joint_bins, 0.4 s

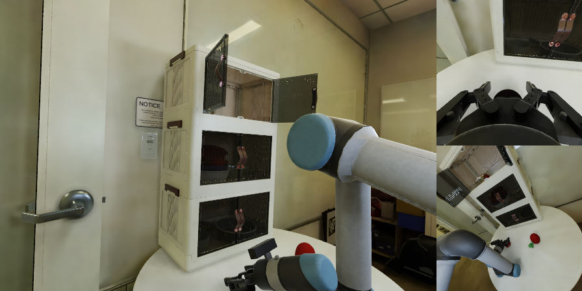R joints -181 -18 111 -245 -84 -6, 651 147 61, 88 9 -47, 13 -99 4, 85. Camera 148 578 471, 83 -56 -1, -56 -83 4

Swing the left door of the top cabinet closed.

154 102 100 160 75 133 254
